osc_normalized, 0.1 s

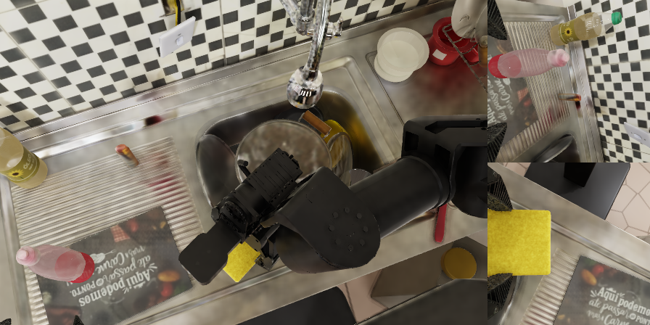R 270 22 147, -9 15 -98, 89 46 -1, 70. L 269 329 216, 78 -23 -58, -29 -96 -2, 95. Camera 171 54 844, 33 -12 -94, -34 -94 0

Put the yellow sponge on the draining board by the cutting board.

[0.031, 0.118, -0.102, 0.010, -0.012, -0.038, -0.33, 0.000, 0.000, 0.000, 0.000, 0.000, 0.000, -1.00]
